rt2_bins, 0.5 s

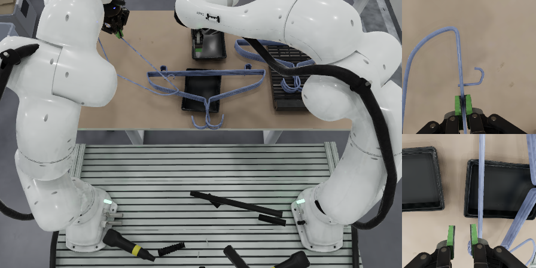R 514 21 158, 0 0 -100, -100 -2 0, 19. L 619 331 105, -1 0 -100, 69 -72 -1, 4. Camera -192 7 945, 42 0 -91, 0 -100 0

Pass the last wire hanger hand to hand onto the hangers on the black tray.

0 128 128 128 128 128 128 194 99 114 133 129 128 200 255
